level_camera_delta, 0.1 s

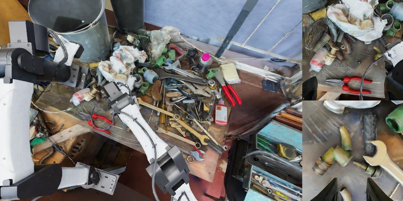R -109 680 244, 1 93 36, 94 -13 30, 35. L -257 446 276, 12 89 44, 96 1 -28, 79. Camera 753, -1 93 37, 100 1 0

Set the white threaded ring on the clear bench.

R489495488503544508499 L500500500500500500499
